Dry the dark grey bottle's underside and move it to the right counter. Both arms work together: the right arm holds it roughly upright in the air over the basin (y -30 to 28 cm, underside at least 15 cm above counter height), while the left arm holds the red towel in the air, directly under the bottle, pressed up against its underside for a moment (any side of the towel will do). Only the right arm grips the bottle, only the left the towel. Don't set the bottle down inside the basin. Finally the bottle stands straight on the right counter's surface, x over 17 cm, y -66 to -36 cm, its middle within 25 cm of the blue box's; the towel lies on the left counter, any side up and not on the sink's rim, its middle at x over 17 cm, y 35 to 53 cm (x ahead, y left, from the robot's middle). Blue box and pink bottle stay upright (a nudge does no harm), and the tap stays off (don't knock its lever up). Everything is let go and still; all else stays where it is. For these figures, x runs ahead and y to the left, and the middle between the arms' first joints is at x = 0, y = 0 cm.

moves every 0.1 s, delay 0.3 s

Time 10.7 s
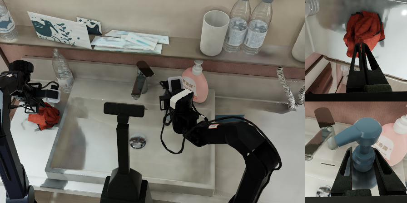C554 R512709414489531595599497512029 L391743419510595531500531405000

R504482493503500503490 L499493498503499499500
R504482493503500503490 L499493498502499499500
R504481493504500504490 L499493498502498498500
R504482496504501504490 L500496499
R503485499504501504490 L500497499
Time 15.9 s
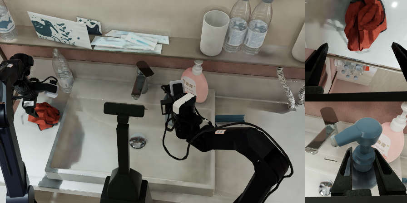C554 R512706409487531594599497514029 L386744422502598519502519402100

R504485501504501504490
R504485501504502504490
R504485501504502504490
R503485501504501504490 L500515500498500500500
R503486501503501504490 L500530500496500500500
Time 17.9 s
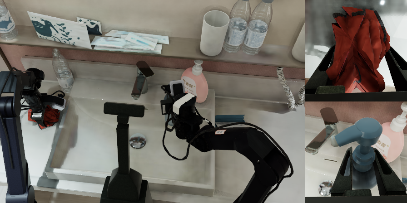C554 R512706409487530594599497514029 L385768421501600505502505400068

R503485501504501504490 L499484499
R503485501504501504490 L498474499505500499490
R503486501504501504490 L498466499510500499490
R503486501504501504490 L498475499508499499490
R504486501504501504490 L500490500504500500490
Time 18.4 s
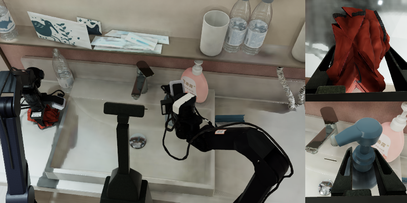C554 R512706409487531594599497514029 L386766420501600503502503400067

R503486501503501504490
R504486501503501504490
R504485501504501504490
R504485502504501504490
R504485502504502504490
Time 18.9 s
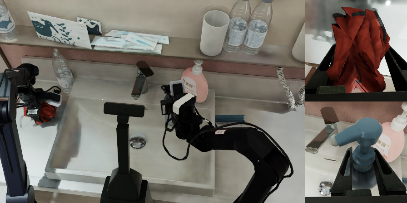C554 R512707409487531594599497515029 L385758420501599512502512401067

R504485501504502504490
R504485501504502504490
R503485501504501504490
R503486501504501504490
R503486501503501504490
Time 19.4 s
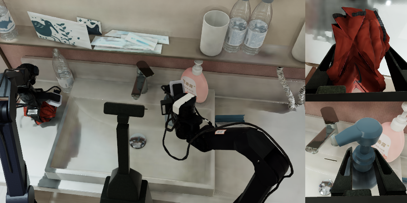C554 R512706409487531594599497515029 L385758420501599512502512401067

R503486501503501504490
R501482500503500503490 L502485498505500497490
R498477499504500504490 L505470495511500494490
R498475499504500505490 L504466495513500495490
R498474498504499505490 L508466494514500495490
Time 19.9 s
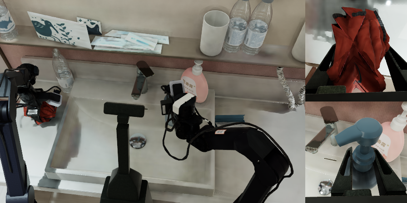C554 R512707409487531594599497515029 L385757420502599513502512401067

R497473498504499504490 L512468493514500494490
R498475498504500504490 L510475494511499495490
R498475498504499504490 L517481494506499490490
R497474497503499504490 L526485493501500484490
R496472497503499504490 L533489492499500483490
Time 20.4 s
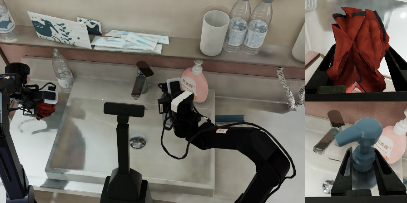C554 R509702408484531594598497518029 L389743417511594533503533406066

R496470497504499505490 L536491493499500483490
R499475498504500505490 L527494495500501488490
R499476498503499504490 L526496495500501489490
R499476498502499504490 L533495494499500485490
R500476498503500504490 L528496494499501488490
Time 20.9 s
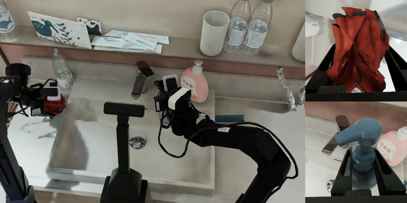C554 R505697406481531593598497521029 L403737415534587535513533406066

R499475498504500505490 L527496494500501488490
R498475497503499504490 L533494494500501485490
R499477498503499504490 L527495494500501488490
R499476499503499504490 L528496494500501488460
R498476498503499504490 L534496494500501485460
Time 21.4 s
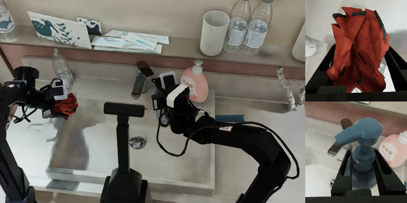C554 R503693405478531592597497524029 L417735413553578535520528406065

R498477498503500504490 L528497494500502488460
R498478498503500504490 L527498493499501488460
R497478498502499504490 L533497493499500485490
R498480498502499504490 L527498493500502488490
R499480499502499504490 L527499493500502491490
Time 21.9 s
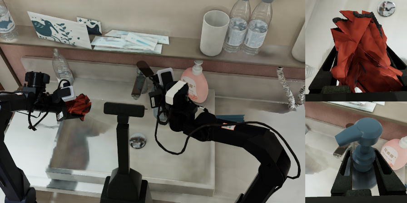C554 R501688403476531592596498526029 L431734411569564534526522406060

R498481499502500504490 L533500494499500491490
R497479498502500504490 L539500492500501491490
R499483499502500504490 L524502493500502495490
R500483499502499504490 L524502494500502495490
R500482499502499504490 L531502495499500493490
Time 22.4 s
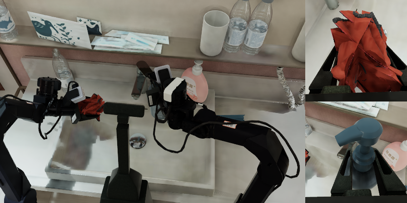C554 R498684402473531591596497529029 L446732408580550534530517406060

R498479498502499504490 L539503492500501491490
R499482499502500504490 L524504493499501495490
R499483499502500504490 L524504493499501495490
R499482499502500504490 L531501496500500492490
R498480498502499504490 L539503492500502491490
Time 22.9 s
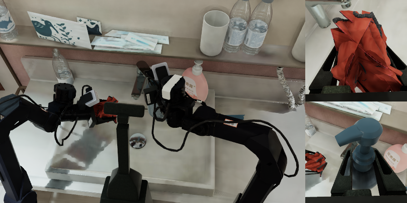C554 R496680401471531590595497531028 L460733406585540533530513406060

R500482499502500504490 L524505494499501495490
R502486500502501504490 L524503494499501495490
R503489501502501504490 L531501495500500493490
R503489500502501504490 L539503492500501491490
R504489500502501504490 L525503495499501494490
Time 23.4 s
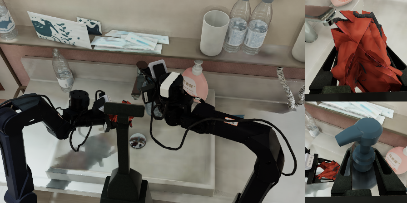C554 R494677400469531590594498533028 L473734403589531532531509405060

R504489501502501504490 L525500496500501494490
R504489501502501504490 L532495497500500491490
R504489501502501504490 L540496493500501490490
R504489501502501504490 L530490494500501494490
R504489501502501504490 L520479497500500497490
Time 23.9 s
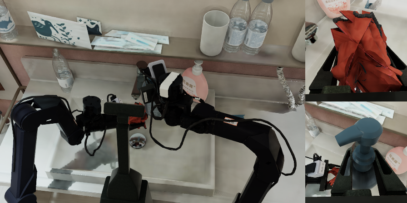C554 R494677400469531590594497533028 L486735402592520532532505405060

R505489501502501504490 L512467500
R504489501502501504490 L508464500
R504490501502501503490 L504476501
R504492500 L502484501
R503496500 L501488501501500497490
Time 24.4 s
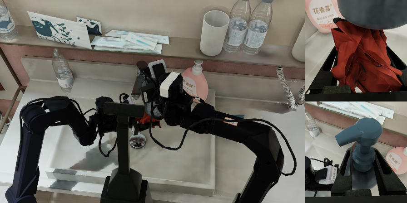C554 R494677401469531590594498533028 L498729400594516531532502405060

R503496500 L501489500501500497490
R503496500 L501489500502500497490
R503496500 L501489500502500497490
R503496500 L501489501501500497490
R503496500 L501489501501500497490
R503496500 L498501501502500495490
R502497500 L494513501501500494490
R512500498499503501490 L484517500500500500490
R520502497499506501490 L478515501500500507490
R523500497500506501490 L479506501501500507490
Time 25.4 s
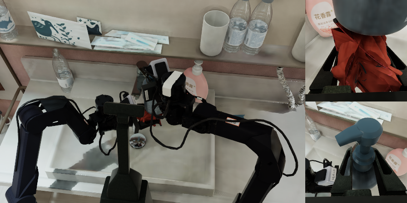C554 R495675401469529591595500532028 L498726399594514532532502405059

R519497498500505502490 L482499502501500505490
R516497499500505502490 L485500501500500505490
R513498499500504501490 L488500501500500505490
R511499500500503501490 L490498501500500504490
R510499500 L491498501500500503490
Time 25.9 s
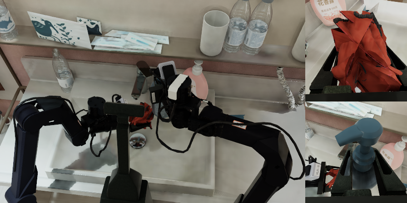C554 R501676399475530592596499526028 L489732400593520532531505405059

R510499500501503501490 L492498501500500503490
R510498499501503501490 L492499501500500503490
R509497500500503502490 L492499501500500503490
R506497500 L495498501
R504497501 L498498500
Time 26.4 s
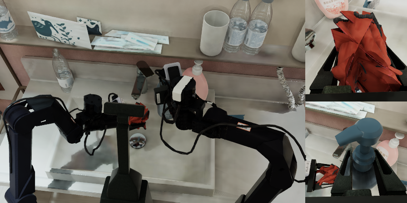C554 R505677399479531593597498523028 L485733400591527532531507405059

R503496501
R503496501
R503496501 L500498500
R503496501
R503496501
R502497501
R501498500
hold
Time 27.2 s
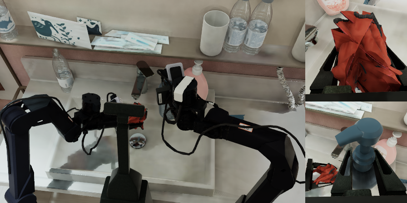C554 R507677399480531593598499521028 L483733400590529532531508405058

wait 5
R515504501501503500490 L485500501500500505490
R530508502500506500490 L470500503499500509490
R534510501500507499490 L467497505499500509490
R534510500500507500490 L467498505499500510490
R534512500500507500490 L466499504498500511490
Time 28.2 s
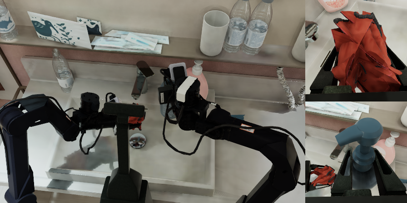C554 R510677399482530594598500518028 L480734400589533531529509405058

R533511501499507499490 L468498505498499509490
R534510501500507499490 L468497505499500509490
R535511500500507500490 L466499505499500511490
R533512500500507499490 L468499505499499510490
R533510500500507500490 L468498505499500510490
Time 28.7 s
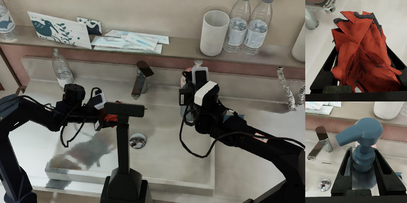C554 R527682400494530595600500506028 L463733402582549529527511404058

R535511501500508500490 L465499504498500511490
R534510501500508499490 L468498505498499510490
R534510501500508499490 L468498505498499509490
R536511501500508500490 L466499505498500510490
R535510500499508500490 L468500505499500510490
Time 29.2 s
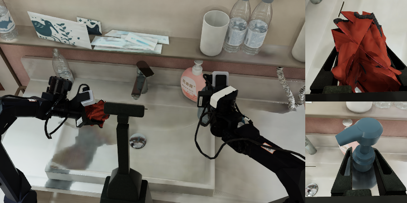C554 R543687400506530595600500494028 L447733403572564526523514404058

R535510500500508499490 L468499505499500510490
R536510501500508500490 L465500504498499511490
R535511500500508499490 L467500505498499510490
R535510500500509499490 L467501505498499511490
R536510501500509500490 L464502505497499512490
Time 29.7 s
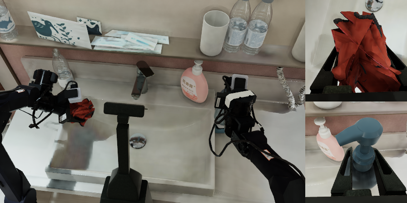C554 R559691401516531594599500483028 L431733404560576524518516403058

R534509501500508500490 L467501505497499510490
R535512502499508499490 L467502505498499510490
R536514502499508499490 L465503504498500512490
R535514502499508500490 L467503504498499511490
R533516502499509500490 L469505504498499511490
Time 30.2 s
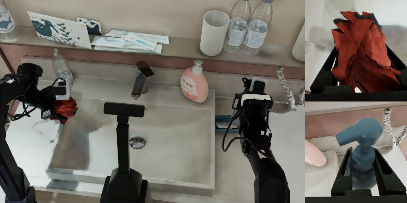C554 R575695401528530591596501470028 L415732406546586522515517403058

R535519503499509500490 L468508504497500512490
R531519503499508500490 L472509503497500510490
R530524503499507500490 L473515503498499508490
R530526503499507500490 L471520502498499508490
R528526503499506500490 L473522501497499508490
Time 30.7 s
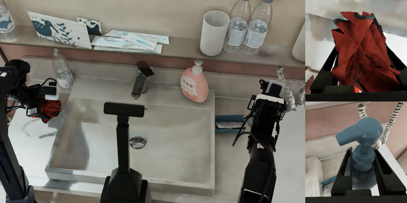C554 R591701402540530587591500458028 L400734408528594520510517402058

R525530503498506501490 L477527501497499507490
R523533504499506501490 L479531501498500507490
R520532503499506500490 L481530500498500506490
R520535502498506500490 L484530499497500505490
R520536503499506501490 L485531500498500506490
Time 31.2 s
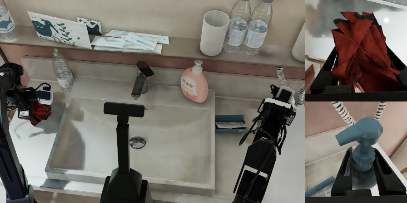C554 R603712403548530582586501449028 L387743410515597519508518402058

R518532502499506501490 L488527499498500505490
R512531500498504500490 L493522497498500503490
R507528499 L495519498
R504524499 L497519498
R502521499 L498520498
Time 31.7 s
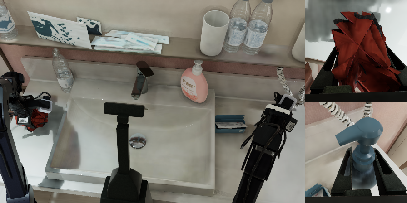C554 R611726405556530578581501442028 L381755410507598517506516402058

R501513499499500501532 L499514497498499500540
R500505499499500500532 L499507498499499500540
R500505499499500501527 L500503499499500500536
R499512497496500502507 L500502498499500500516
R500514497496500502500 L500502498
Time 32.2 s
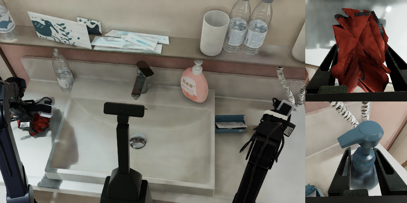C554 R613732405557528577581500441043 L380762410507598516506516401075

R500514497495500502500 L500502498
R499515496495500502500 L500502498
R499515496495500503500 L500502498
R495512490495500503500 L500492497
R490509484494500503500 L500483496
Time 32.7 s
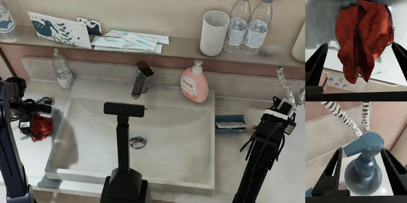C554 R613730406557525578581501441059 L380762410507598517506516401100

R487506480494500503500 L499476496
R487505479494500504500 L499475496
R487504480493500504500 L499475494502499500500
R488503482493500504500 L499476493504500499500
R489503485493500504500 L498479493504500498500
